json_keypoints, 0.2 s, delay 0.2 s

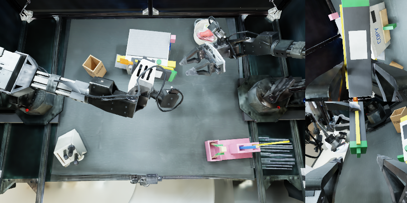R 58 -120 228, -30 95 -7, 78 20 -59, 57. L 45 18 257, 70 -16 -69, -62 33 -71, 40. Camera -236 -4 906, 25 0 -97, -1 -100 0
{"right": {"points": [93.7, -234.0, 237.2, 28.0, -127.4, 251.1, 88.3, -112.2, 205.4]}, "left": {"points": [-39.6, 37.3, 339.9, 26.3, 27.7, 235.6, 63.5, 7.6, 278.5]}}

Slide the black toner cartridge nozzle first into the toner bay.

{"right": {"points": [81.7, -204.2, 235.1, 15.7, -97.6, 248.8, 76.4, -82.5, 202.4]}, "left": {"points": [-39.7, 37.2, 339.9, 32.5, 24.3, 242.9, 57.2, 11.0, 271.2]}}
